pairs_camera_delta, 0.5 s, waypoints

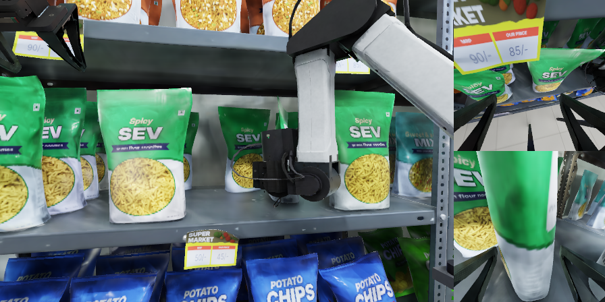R 154 60 574, 30 1 95, 95 -2 -30, 98. L -266 -130 306, 1 52 85, 100 0 -2, 97. Camera 156, 0 -100 -3

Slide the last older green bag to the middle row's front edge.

R: position x=-1 y=-1 z=+0 rotation rx=-0.1 ry=-0.3 rz=+0.0 grip=-6 | L: position x=+0 y=+0 z=+0 rotation rx=-0.3 ry=+0.2 rz=-0.2 grip=+1
